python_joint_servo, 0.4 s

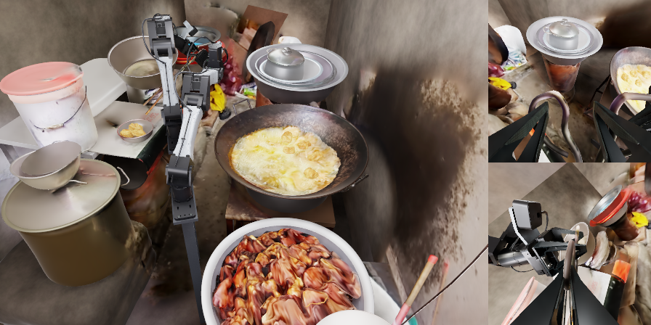R joints 68 150 134 16 -42 51, 155 499 382, -35 94 0, 59 22 -78, 7. L joints 87 102 93 -58 53 61, 152 580 376, 81 19 -56, 25 -97 3, 64. Camera 33 -1008 948, 17 76 -63, 98 -22 0
right.servo_j([1.191, 2.621, 2.343, 0.284, -0.737, 0.893])
right.gripper.move(0.007)
left.servo_j([1.521, 1.780, 1.618, -1.019, 0.918, 1.058])
left.gripper.move(0.064)

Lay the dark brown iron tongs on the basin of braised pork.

right.servo_j([1.195, 2.636, 2.350, 0.286, -0.746, 0.887])
right.gripper.move(0.000)
left.servo_j([1.516, 1.804, 1.612, -1.028, 0.910, 1.051])
left.gripper.move(0.067)
